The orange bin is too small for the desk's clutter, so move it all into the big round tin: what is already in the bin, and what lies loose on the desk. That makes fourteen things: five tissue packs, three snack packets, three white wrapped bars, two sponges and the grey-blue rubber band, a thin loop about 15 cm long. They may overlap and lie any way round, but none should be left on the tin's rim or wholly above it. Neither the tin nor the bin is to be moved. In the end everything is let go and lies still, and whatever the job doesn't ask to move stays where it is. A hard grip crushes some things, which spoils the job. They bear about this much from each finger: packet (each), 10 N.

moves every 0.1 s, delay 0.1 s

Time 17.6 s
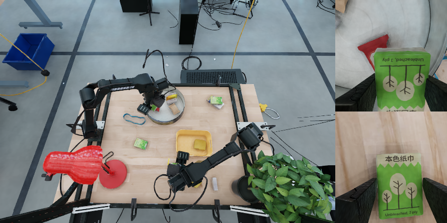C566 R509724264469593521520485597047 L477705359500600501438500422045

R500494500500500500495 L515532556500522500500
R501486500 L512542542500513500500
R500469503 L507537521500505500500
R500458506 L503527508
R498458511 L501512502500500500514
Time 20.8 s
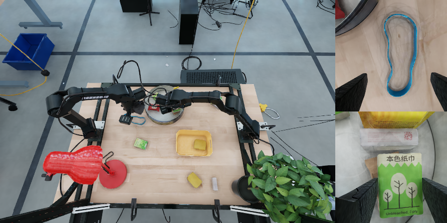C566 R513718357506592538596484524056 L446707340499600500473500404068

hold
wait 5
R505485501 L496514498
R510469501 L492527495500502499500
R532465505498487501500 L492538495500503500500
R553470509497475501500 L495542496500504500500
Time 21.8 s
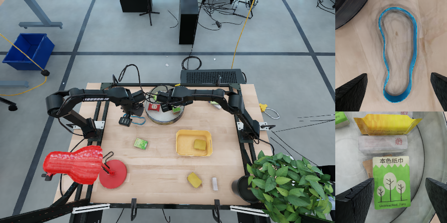C566 R519707358504593537595485529057 L444716338499600500471500404068

R565484512495462501510 L497532498
R567493511493456500510 L499521500
R570499511492452498510 L500509500500500500471
R568498511492451497505 L499504499500500500471
R569498510494453496500 L500501500500500500466
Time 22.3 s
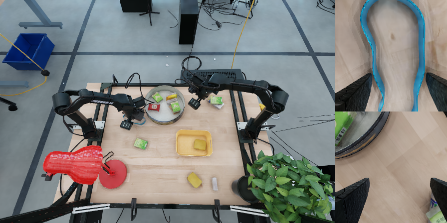C566 R553703364483597517549494587070 L443725338499600500469500405046

R570497510494457495500 L500500500500500500478
R558498508496471496500 L501493501500500500460
R546498507498483498500 L501486501500500500460
R522499503499493499500 L503470501500500500460
R507500500 L505458502
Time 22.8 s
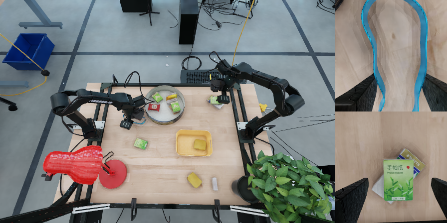C566 R578702367484599501504500600070 L444720338499600500469500405046

L510458505
L513465506
L509481505
L503494501
hold
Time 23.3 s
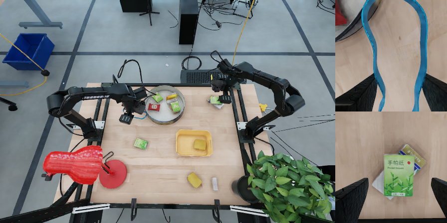C566 R578702367484599501505500600070 L448706340499600500469500405046

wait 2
R504513502 L509493508500492500490
R507527502501501501500 L517485516500484500490
R507539501 L526487524500467500490
R505542501 L530492527500455500490
R502532500 L530497526500449500490
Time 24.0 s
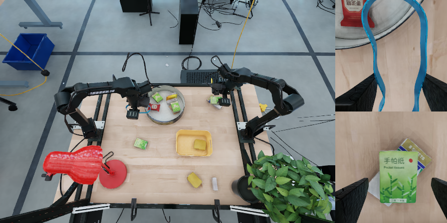C566 R580715367483599502506499600070 L457702348499600500509500400046

R500521500 L527498524500449500490
R499509500500501500483 L526499524500450500490
R500503499499501500483 L527498525500449500490
R500500500500500500483 L530503527499449500490
R500501500500500500492 L533507530500449500490
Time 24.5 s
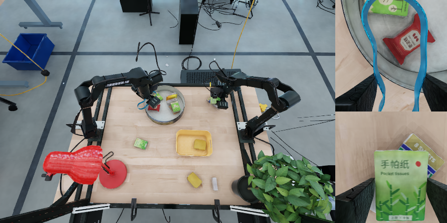C566 R581720367483599502507499600052 L472701362499600500583500445046

R500495500500500500495 L526527522500467500490
R500489499 L517544514500485500490
R496477499 L508540507500497500490
R492469499 L503526503
R485469500 L500511500500499500514
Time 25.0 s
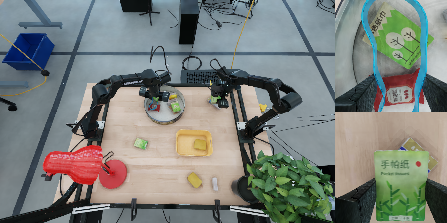C566 R579712367483599502506499600048 L480717368500600499596500472046

R482476499 L500504500500500500513
R488487499 L500500500500500500511
R496496499
hold
hold
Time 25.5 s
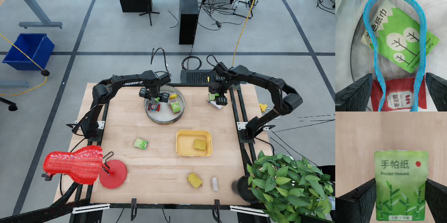C566 R574706367483599502507499600048 L479718368499600499596500473057

R486497497500503500500 L498486494
R471494492499506500500 L496473488500501500500
R450493487499516501500 L490470467500516500500
R438495484499525502500 L485475449500530500500
R432497482498533503500 L483485440500542500508
R432497483498536503500 L483492442500546500508
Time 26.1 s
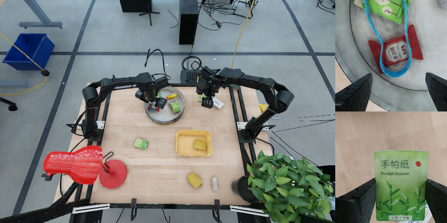C566 R550704361483598507537500593048 L474706350499600500581500442060

R432497482499537502500 L483498446500547500509
R432498482499538502500 L484500448500547500505
R432499482499537502500 L484500448500547500500
R432499483499536503500 L484500447500548500500
R436511484500530503500 L483501443500547500500
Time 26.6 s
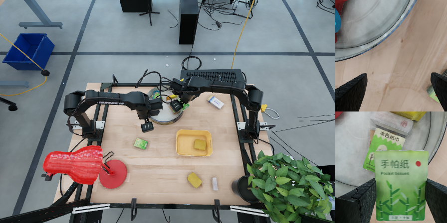C566 R512705352488598517589503546048 L465705320499600500502500400068

R439523484500525503500 L481502440500545500500
R457536489499514502500 L484504450500531500500
R472544493499506501500 L488504461500518500500
R488536498 L494503481500506500500
R495525499500501499500 L498501493
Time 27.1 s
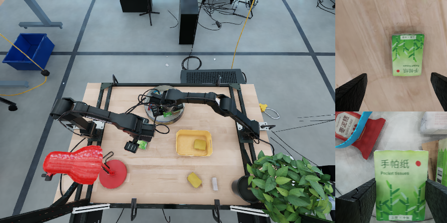C566 R497722348490598519595504530048 L459706300499600500463500407068

R499509500500500499514
R499503500500500499514
R499500499500500500509
hold
hold
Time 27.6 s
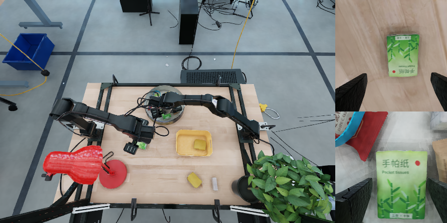C566 R496724348491598519595503530061 L459706300499600500464500407068

hold
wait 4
R503485501500500501500 L498514496
R506470502501500502500 L497527492500499500500
R521458505501498501500 L498538492500498500500
R537456509501496499500 L499542495
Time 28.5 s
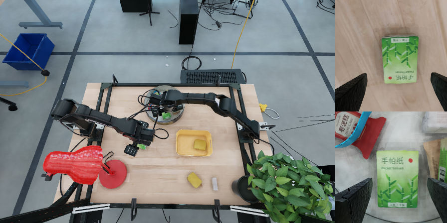C566 R499714348489597520595505530061 L458715298499600500465500407068

R553471513502492499500 L500532498
R560486514503489499500 L500521500
R564498516504487500506 L500509500499500500484
R564499516505486501506 L499504500500500501484
R564502516505486501506 L501500500500500500483
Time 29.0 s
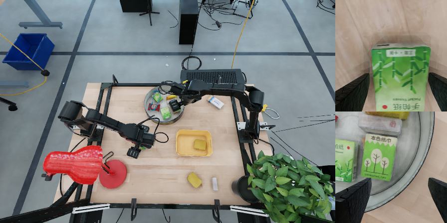C566 R529706356486596522588502547066 L458725298499600500466500406055

R564502516505485500500 L500500500500500500492
R564502516504485500500 L499493501
R564501516504485501500 L500485500
R564502515504487501500 L504468505
R563502515504488501500 L506455511
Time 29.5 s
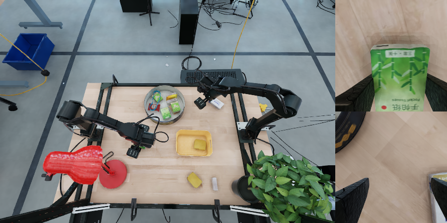C566 R562706363479595524574499568069 L459719298500600500466500406049

R551503512502492501500 L511458518
R539504509501495501500 L512468522
R519503505 L508483514
R506501502 L502495505
hold
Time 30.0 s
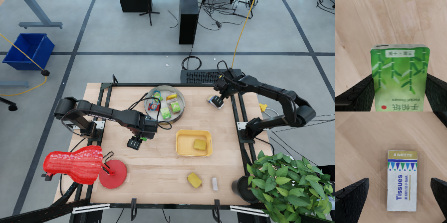C566 R578707367476594524568499573069 L462705305499600500465500406049

hold
hold
R504513502 L504497516500498500500
R509527503 L508494532500497500500
R509539502 L514494553500494499500
R505542501500501500500 L518496565500491499500
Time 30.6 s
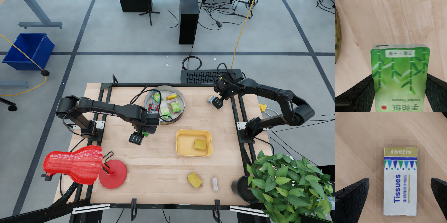C566 R581716368476594524568499573069 L465704317499600500470500405049

R502533500 L519498572500488500500
R501521500 L519498571500487500500
R501510500500500500482 L519501571500487500500
R501504500500500500482 L519504571500488500500
R500501500500500500483 L517514562501491500500
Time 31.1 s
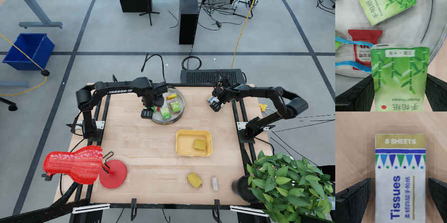C566 R581725368475594525569499572053 L475704353499600500492500400049

R499500499500499500493 L514521554501494499500
R500493499 L508522532
R500485499 L504518514
R494468499 L502510503500500500513
R488455498 L501504501500500500513
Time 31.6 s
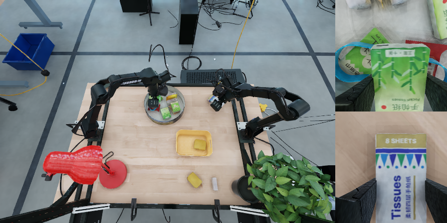C566 R579717368475594524568499573048 L479713368499600501497501400056

R480458498 L500500501500500500509
R475468497
R483483498
R495495499
hold
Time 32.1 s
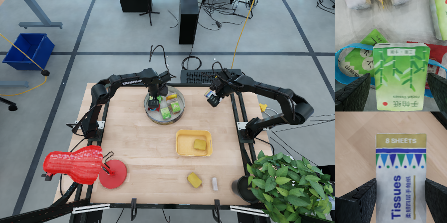C566 R572706367475594525569499573048 L479713368499600501497501400061

hold
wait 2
R487497496499501500500 L492486494
R473494493500503500500 L484472490
R454494488500508501500 L464471477500500500509
R442495484500512501500 L447478467499500501509
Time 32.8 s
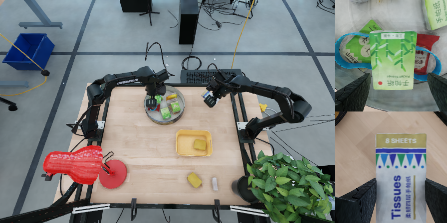C566 R563705365477594525571499570048 L472705364500600501497501400064

R436497482499515501500 L437486462499499501515
R436498483499517501500 L436489462500500500511
R437498483499518500500 L436491462500500500507
R437498482500518500500 L437491461
R437498482499517501500 L448492468
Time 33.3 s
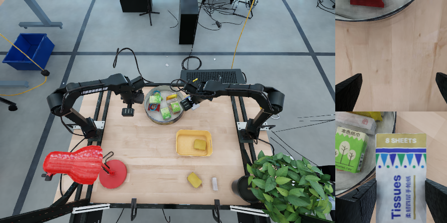C566 R530704356484594531588499547048 L441698345500600500497500400079

R437498483499517501500 L458494475
R438504483500515501500 L478497486
R440511483500513500500 L493500496
R456525488500507500500
R472534493500504500500
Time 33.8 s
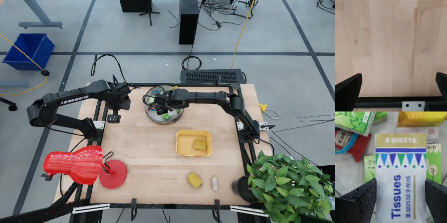C566 R501708348491594534597500525048 L430697338499600500497500400080

R486530498
R494521500
R499510500500500500514
R500504500500500500514
R500500500500500500509
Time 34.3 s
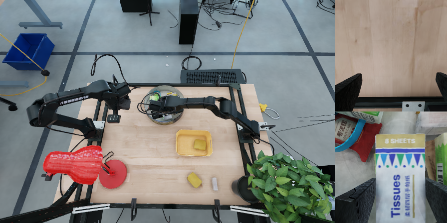C566 R498719348492594534597499524059 L430697338499600500497500400080

hold
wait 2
R504484493
R508468487500499501500
R520464467500485500500
R532470450500472499500
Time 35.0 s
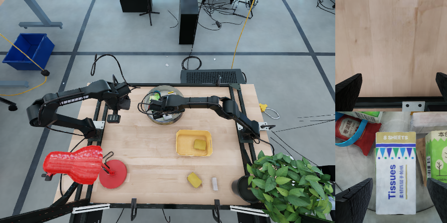C566 R502708342490593534596500529060 L430697338499600500497500400080

R536482439500458499493
R536490440501451500493
R535497443501448500489
R534499445501448500493
R533501447501448500491
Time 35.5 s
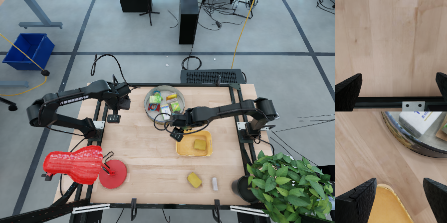C566 R518703312469594515542499591049 L430697338499600500497500400080

R532501448501447500494
R531500449501447500492
R532500449501448500495
R533501448501448500500
R534501447501447500500
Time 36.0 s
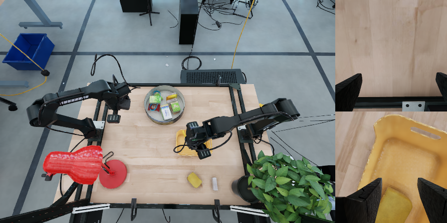C566 R533703287469594485454499589039 L430697338499600500497500400080

R536500445501447500500
R537500443500447500500
R539500440500450500500
R541500437500452500500
R534500448500468500500
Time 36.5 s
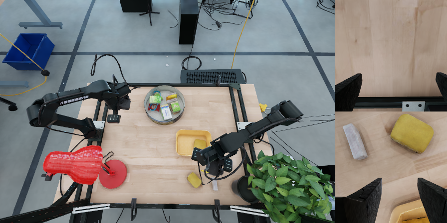C566 R552703256493594467402500519039 L430697338499600500497500400080

R527499459500483500500
R513499479500495500500
R504500493
hold
hold
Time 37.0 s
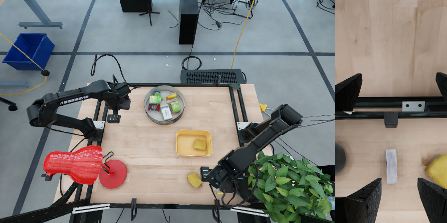C566 R558703246498594467400500504039 L430697338499600500497500400080

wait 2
R504513495500499500500
R508526491
R507538491500498500500
R504542494499498500500
R502533497
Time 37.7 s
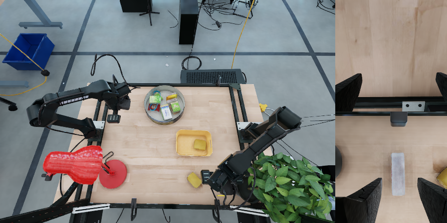C566 R561716243499594466400500501039 L430697338499600500497500400080

R501522499
R499508499500500500487
R500503500500500500487
R499499499500500500487
R500501500500500500493
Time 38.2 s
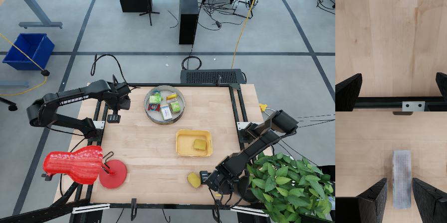C566 R561722243499594466400500501025 L430697338499600500497500400080

R500500500500500500491
R500500500500500500494
R500492500
R500484501
R497468506
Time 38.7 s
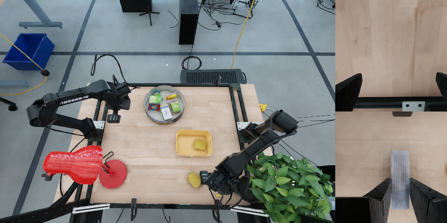C566 R561719243500594466400500501019 L430697338499600500497500400080

R494456511500500500507
R489457517
R487467522
R491484514
R497494504
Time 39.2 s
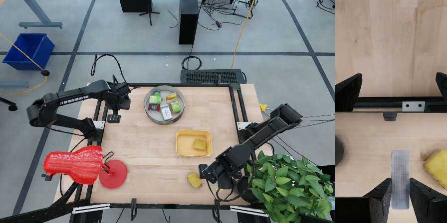C566 R556702251500594466400500501019 L430697338499600500497500400080

hold
hold
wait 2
R490494512500502500500
R480488524500504500500
R465487542500516500500
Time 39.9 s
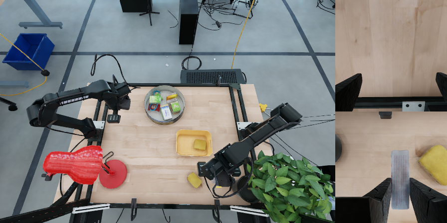C566 R553700255499594466400500504019 L430697338499600500497500400080

R456492553500527500500
R451496558500536500500
R451497558500540500500
R450498558500543500500
R451498559500545500500
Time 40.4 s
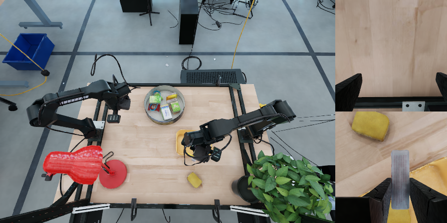C566 R530697283479594473420500561019 L430697338499600500497500400080

R451498558499546500500
R451499558499547500500
R451498559499547501500
R452498559500546501500
R452500559499543500500
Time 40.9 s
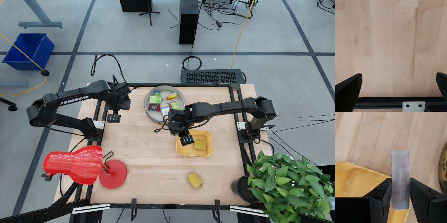C566 R506697313465594497490499599019 L430697338499600500497500400080

R453502558499540500500
R455513555499534502500
R457524553500529503500
R467540539500517501500
R477549527500507499500
